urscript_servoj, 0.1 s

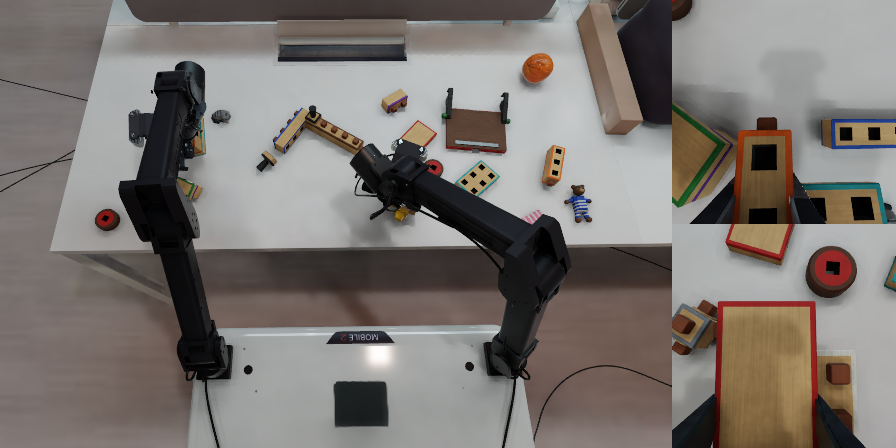R joints 42 111 87 -52 29 63, 368 -90 83, 46 -21 -86, -42 -91 0, 63. L joints 3 130 123 -76 -29 -94, 461 416 105, 4 50 -87, 98 13 12, 31. Camera -42 57 907, 36 -1 -93, -1 -100 1
servoj([0.7270, 1.9298, 1.5196, -0.9089, 0.5009, 1.0937]) # right
rq_move(73) # right
servoj([0.0586, 2.2647, 2.1476, -1.3307, -0.5111, -1.6365]) # left
rq_move(165) # left

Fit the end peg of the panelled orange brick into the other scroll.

servoj([0.7778, 1.9470, 1.5892, -0.9798, 0.4987, 1.1074]) # right
rq_move(192) # right
servoj([0.1118, 2.2017, 2.0960, -1.3002, -0.4114, -1.6284]) # left
rq_move(255) # left
